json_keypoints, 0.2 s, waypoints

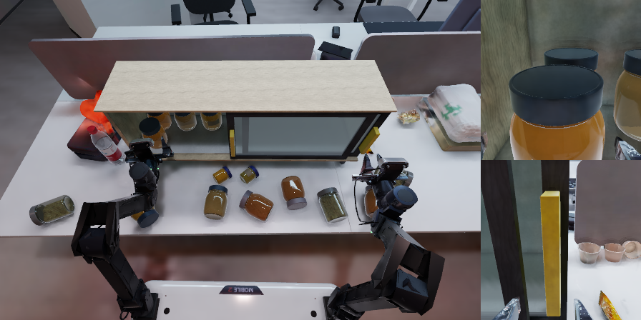R 437 -447 212, 100 1 1, 1 -100 0, 37. L 528 345 181, 98 18 5, 18 -98 -2, 88. Camera 6 -15 891, 52 2 -85, 2 -100 -1
{"right": {"points": [317.4, -447.6, 210.8, 437.2, -418.2, 211.5, 437.7, -474.8, 211.6]}, "left": {"points": [409.9, 323.6, 175.7, 537.5, 291.8, 180.3, 518.2, 398.0, 182.6]}}

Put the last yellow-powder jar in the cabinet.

{"right": {"points": [317.4, -447.5, 210.9, 437.2, -418.4, 211.5, 437.6, -474.7, 211.6]}, "left": {"points": [377.6, 323.3, 164.8, 502.1, 283.7, 148.6, 490.9, 390.4, 165.5]}}
